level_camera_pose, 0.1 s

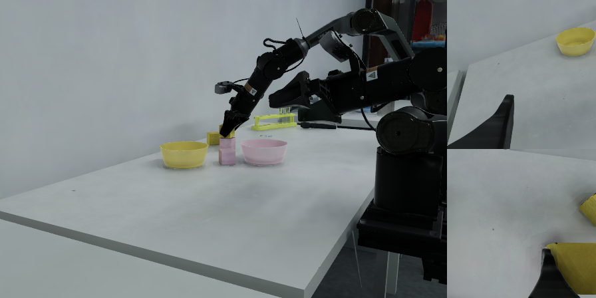R 10 192 1180, -51 83 21, 37 -1 93, 33. L 115 73 710, -82 28 50, 57 30 76, 100. Camera 245, 0 20 98, 100 0 0
R502548545449583521537499593033 L529518428418528550557530576100

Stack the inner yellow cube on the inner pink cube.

R502548545449583521537499593060
